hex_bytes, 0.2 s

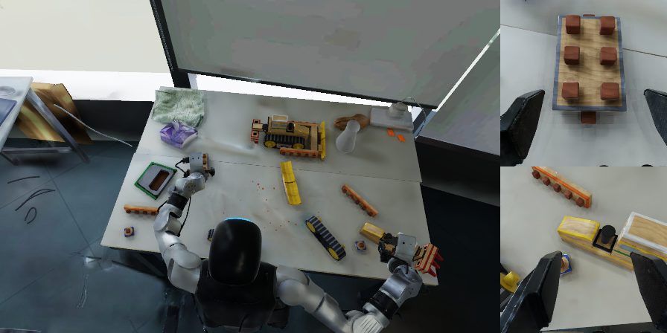R 452 970 279, 16 63 76, 98 0 -21, 54. L -196 1065 609, -5 72 69, 100 -1 9, 82. Camera 1107, 0 86 51, 100 0 0

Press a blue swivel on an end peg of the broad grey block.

74C73985F8C27AD76D5A67FA7F587B80080080000C
